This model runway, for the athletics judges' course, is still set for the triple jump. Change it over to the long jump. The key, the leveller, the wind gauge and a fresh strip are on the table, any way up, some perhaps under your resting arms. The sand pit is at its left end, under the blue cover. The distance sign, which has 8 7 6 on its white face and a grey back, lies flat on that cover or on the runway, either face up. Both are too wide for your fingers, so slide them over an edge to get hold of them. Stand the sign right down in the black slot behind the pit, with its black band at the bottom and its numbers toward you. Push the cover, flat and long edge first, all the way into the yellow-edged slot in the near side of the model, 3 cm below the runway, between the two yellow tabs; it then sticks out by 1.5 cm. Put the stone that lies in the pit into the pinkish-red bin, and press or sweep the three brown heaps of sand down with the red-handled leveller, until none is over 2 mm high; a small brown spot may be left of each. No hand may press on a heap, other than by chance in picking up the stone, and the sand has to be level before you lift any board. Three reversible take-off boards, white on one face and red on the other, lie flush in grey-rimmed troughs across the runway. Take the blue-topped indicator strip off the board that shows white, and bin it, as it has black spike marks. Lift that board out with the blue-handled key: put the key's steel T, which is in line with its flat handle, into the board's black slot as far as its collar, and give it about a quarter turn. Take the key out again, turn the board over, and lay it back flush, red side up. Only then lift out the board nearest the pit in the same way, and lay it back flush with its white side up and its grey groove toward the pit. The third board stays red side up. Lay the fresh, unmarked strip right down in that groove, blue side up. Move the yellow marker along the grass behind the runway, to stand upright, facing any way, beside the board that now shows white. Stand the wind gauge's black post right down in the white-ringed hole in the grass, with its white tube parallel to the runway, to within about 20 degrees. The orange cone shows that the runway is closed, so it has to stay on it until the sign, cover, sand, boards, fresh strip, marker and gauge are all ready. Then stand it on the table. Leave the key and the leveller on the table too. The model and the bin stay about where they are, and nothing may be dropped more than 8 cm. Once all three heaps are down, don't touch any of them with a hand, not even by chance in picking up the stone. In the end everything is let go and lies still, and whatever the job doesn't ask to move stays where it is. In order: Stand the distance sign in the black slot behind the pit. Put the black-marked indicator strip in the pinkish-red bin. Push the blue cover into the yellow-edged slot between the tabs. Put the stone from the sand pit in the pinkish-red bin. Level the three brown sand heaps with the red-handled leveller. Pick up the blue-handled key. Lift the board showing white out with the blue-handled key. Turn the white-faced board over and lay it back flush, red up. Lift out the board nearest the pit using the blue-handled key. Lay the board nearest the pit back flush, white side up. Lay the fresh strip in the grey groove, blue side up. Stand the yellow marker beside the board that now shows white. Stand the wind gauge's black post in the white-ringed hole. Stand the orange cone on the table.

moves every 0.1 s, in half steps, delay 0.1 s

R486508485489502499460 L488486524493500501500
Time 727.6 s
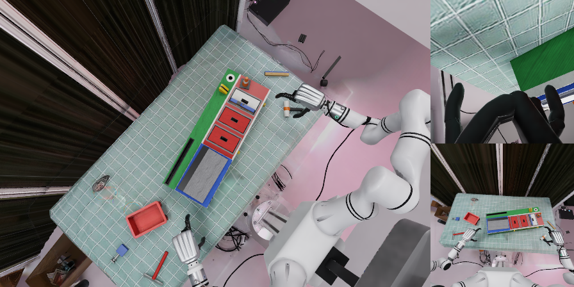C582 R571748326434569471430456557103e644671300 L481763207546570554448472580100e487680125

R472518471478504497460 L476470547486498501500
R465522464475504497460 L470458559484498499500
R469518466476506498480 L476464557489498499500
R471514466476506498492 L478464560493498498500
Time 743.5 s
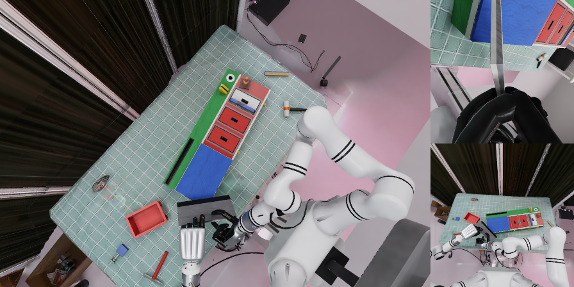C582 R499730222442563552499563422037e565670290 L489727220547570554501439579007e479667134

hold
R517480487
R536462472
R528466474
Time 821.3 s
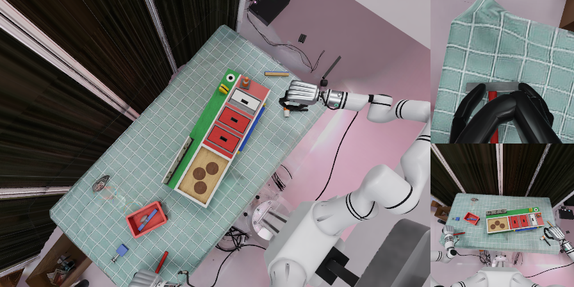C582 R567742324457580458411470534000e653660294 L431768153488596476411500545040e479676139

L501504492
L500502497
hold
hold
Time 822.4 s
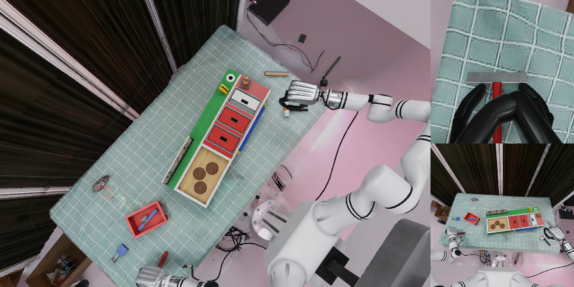C582 R567742324457580458411470534000e653660294 L436774157488596476410500544040e481683142

L513522513
L509518511
L505516506
L501514502
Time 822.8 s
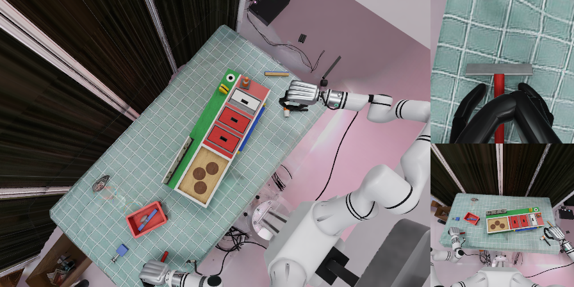C582 R567742324457580458411470534000e653660294 L437778159488596476410499544040e482687144

L502514499
L502514499
L502516499
L502514499
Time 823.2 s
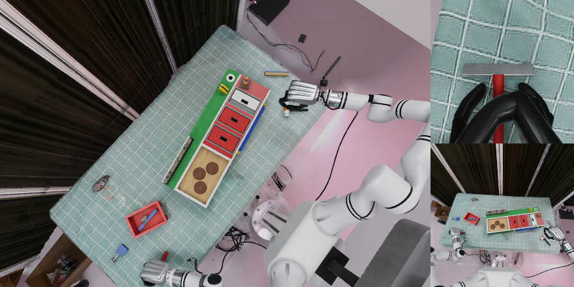C582 R567742324457580458411470534000e653660294 L437780159488596477410499543040e483689144

L504510499500502497462
L503504500500502497462
L502502499499500498491
L502502499499500498493
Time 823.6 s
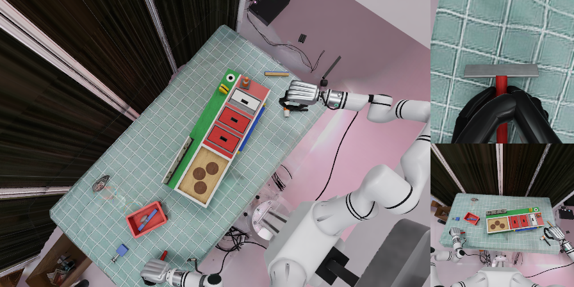C582 R567742324457580458411470534000e653660294 L437781159489597477410500544012e483690144

L500502500500500500493
L500502500500500500493
hold
hold
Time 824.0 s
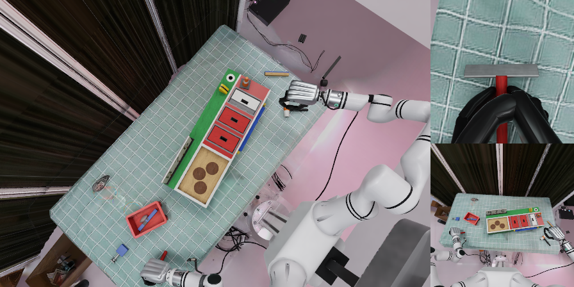C582 R567742324457580458411470534000e653660294 L437781159488597477410500544012e482688144

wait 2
L501474502
L502446503500500497493
L503430530511502489493
L510432555520506480493
L521432580522508476493
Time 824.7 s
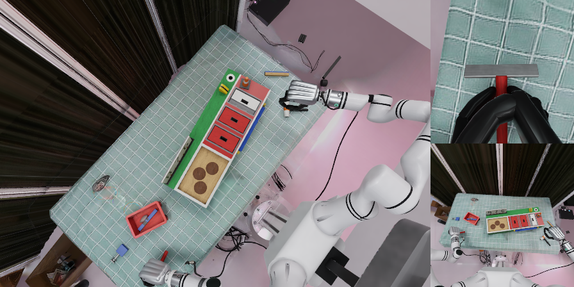C582 R567742324457580458411470534000e653660294 L441771165498599483412506546012e479677143

L528430588522506476493
L531430595521506478493
L532432594520504480493
L530446581515502486493
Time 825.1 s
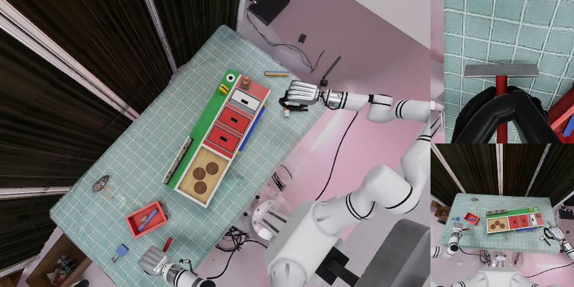C582 R567742324457580458411470534000e653660294 L447760181513599495415514551012e476661144

L523456568512502493493
L524464560509500493493
L513472543508500497493
L516474546508500497493
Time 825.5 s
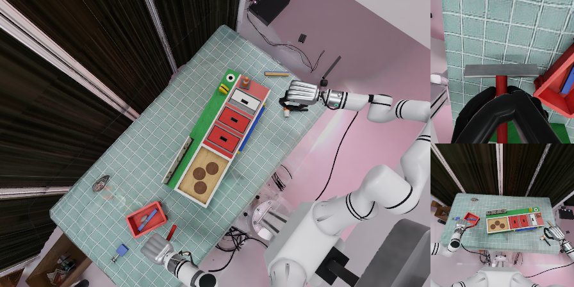C582 R567742324457580458411470534000e653660294 L453751195520598504417515553012e476652150

L522474551509498495493
L524466567512500496493
L516478543508500497493
L519482544506500498492
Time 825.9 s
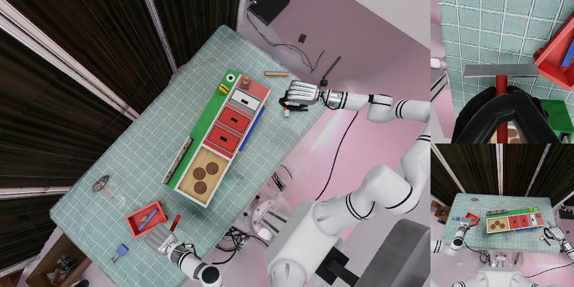C582 R567742324457580458411470534000e653660294 L458747205524597509417515554012e476650155

L525482554509498498492
L530478571512498499492
L520484545507498499492
L520490545507498499492
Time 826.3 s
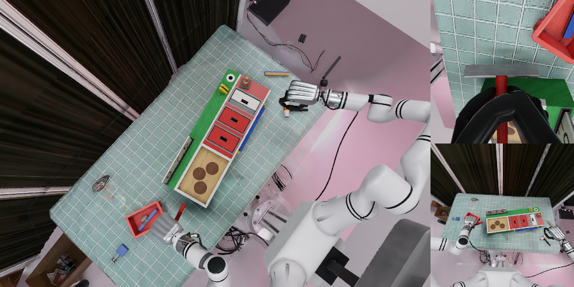C582 R567742324457580458411470534000e653660294 L463744216526595515417514554012e476651163

L525492554510496500492
L533492568513496500492
L520494545508498501492
L523500546508498501492
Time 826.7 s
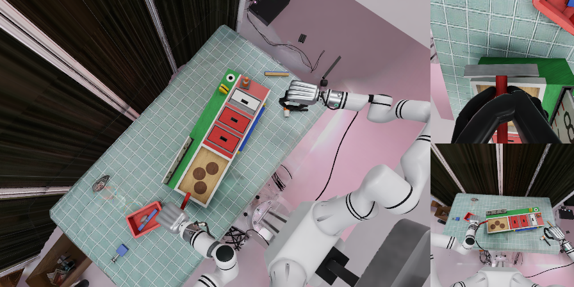C582 R567742324457580458411470534000e653660294 L469743226527594521416511554012e477655171

L525506554512494503492
L535510564514496502492
L523506543511498501492
L518508536510498503492
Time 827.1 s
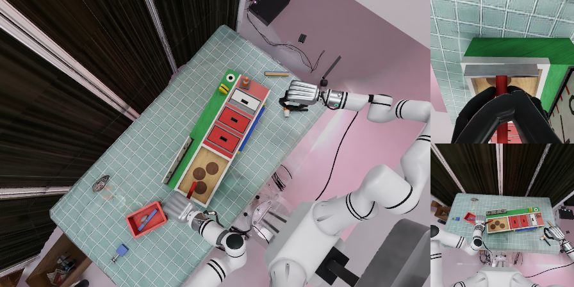C582 R567742324457580458411470534000e653660294 L474745235525592529415507552012e479661179

L515512532508496504492
L518514529507496502492
L512510521507496502492
L506506518507498502492
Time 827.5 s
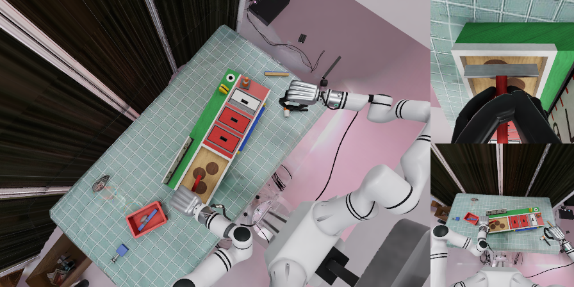C582 R567742324457580458411470534000e653660294 L477748241524591535413504550012e481666185

L504504515
L503504513504498502492
L501502512
L503502510
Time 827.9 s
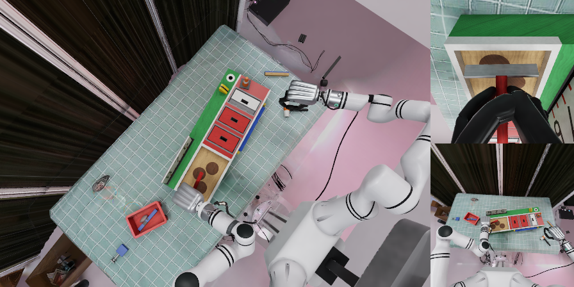C582 R567742324457580458411470534000e653660294 L479749244523590537413502549012e483670187

L503502510504498502492
L503502510
L499500506
L497496502
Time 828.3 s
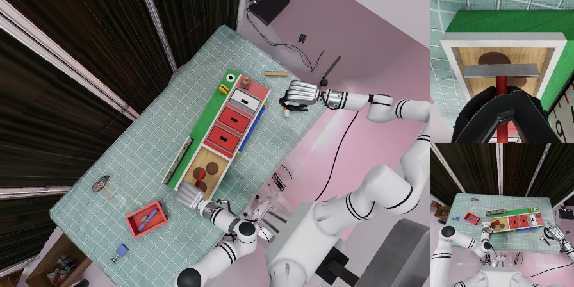C582 R567742324457580458411470534000e653660294 L480751246523589539413501549012e484671188

L497496502
L496496501
L496496501
L496496501
L497496500
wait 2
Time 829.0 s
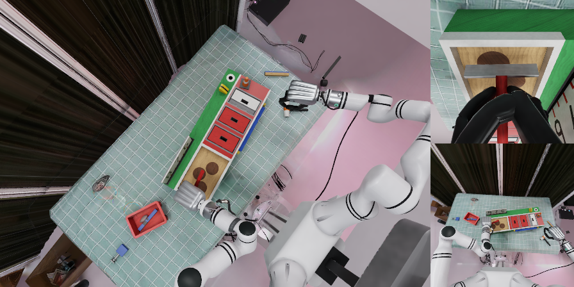C582 R567742324457580458411470534000e653660294 L480750246522589539413501549012e484672189

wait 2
L500520500501502502492
L501542502501504504492
L503550498
L504542499
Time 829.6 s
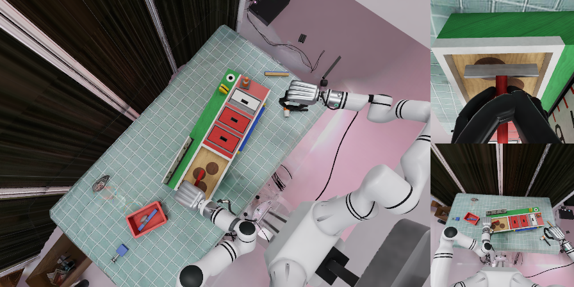C582 R567742324457580458411470534000e653660294 L479754246521589540413498550012e485675189

L510522513
L519510528
L527504538
L527504538
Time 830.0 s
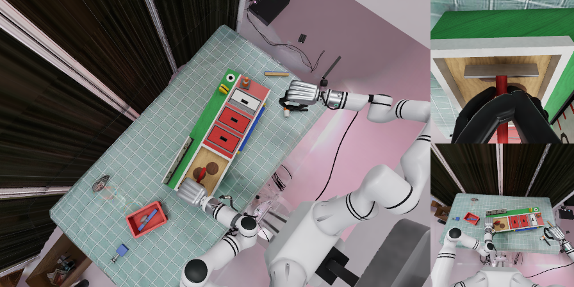C582 R567742324457580458411470534000e653660294 L481758251520590539413498550012e488678193

L527504538
L527504538
L527504538
L525504536
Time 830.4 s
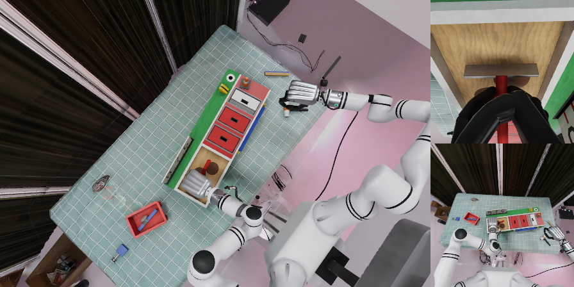C582 R567742324457580458411470534000e653660294 L486758258520590539413498550012e493680198

L527504538
L527504538
L528504536
L527504535
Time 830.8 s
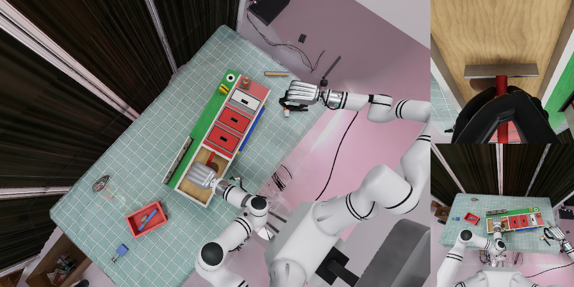C582 R567742324457580458411470534000e653660294 L490758266521590539413498550012e499680203

L524504534
L522504528
L520504522
L513504513e515490516
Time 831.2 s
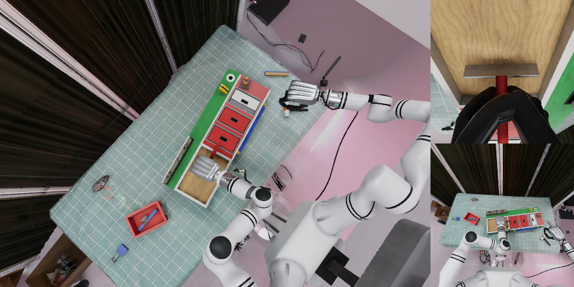C582 R567742324457580458411470534000e653660294 L493758272521590539413498550012e503681207

L511504511e514486515
L510504510
L511504511
L510504510
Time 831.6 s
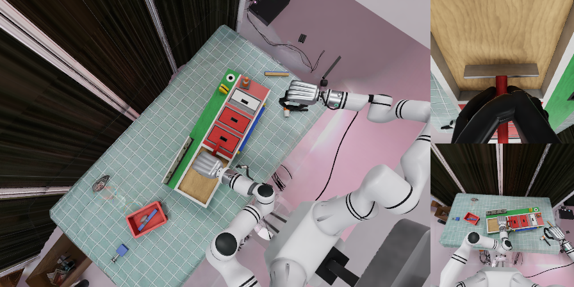C582 R567742324457580458411470534000e653660294 L495758274521590539413498550012e506679209

L510504510
L510504510
L509504508
L508504504e509490508
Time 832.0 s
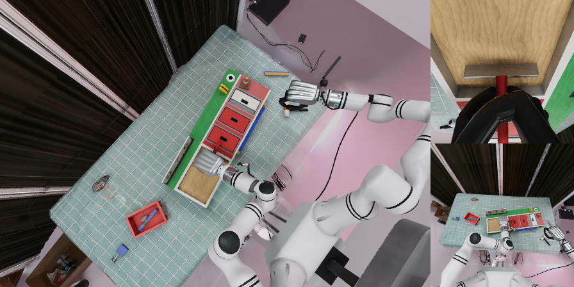C582 R567742324457580458411470534000e653660294 L495758276521590539413498550012e507679210

L506504501e505490506
L504504499
L503504498
L503504498
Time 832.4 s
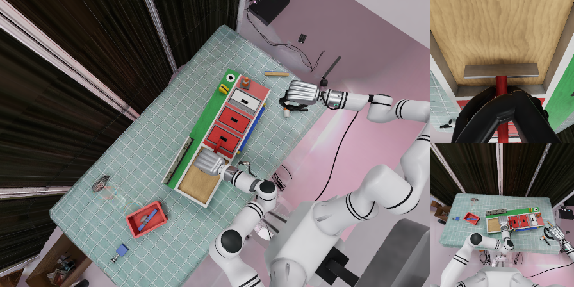C582 R567742324457580458411470534000e653660294 L496758276521590539413498550012e508678211

L502504499
L502504499
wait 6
L502472496
L501440494
L480438475498502501492
L466458450495504504492
L462476438492504503492
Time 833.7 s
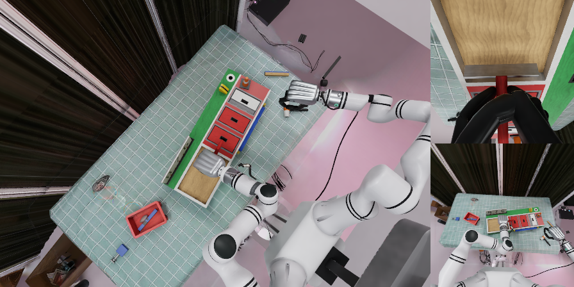C582 R567742324457580458411470534000e653660294 L496750272523590537415501552012e503672209

L463478440492506503492
L462482438491508505492
L460482435491508505492
L469486461495504504492
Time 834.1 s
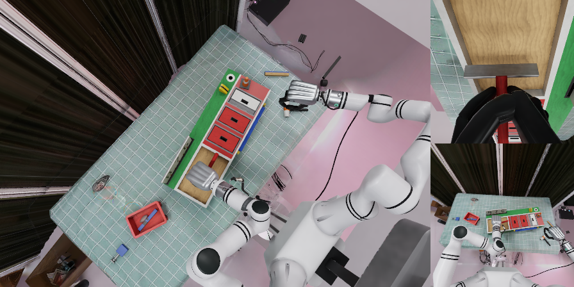C582 R567742324457580458411470534000e653660294 L490748259524593529418504557012e493667202

L468488462495504504492
L468488449492508506492
L457486435489510506492
L471488462495506504492
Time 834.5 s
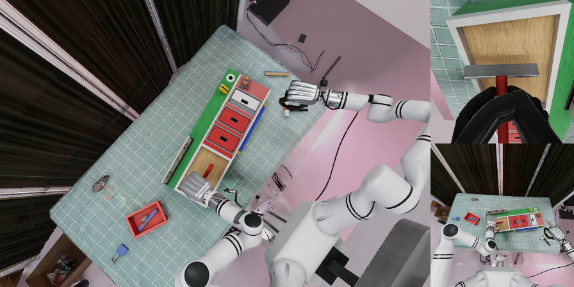C582 R567742324457580458411470534000e653660294 L484746247524595521422506562012e487662194

L469492463495506506492
L468496452492510506492
L455496436489510509492
L469494461495506506492
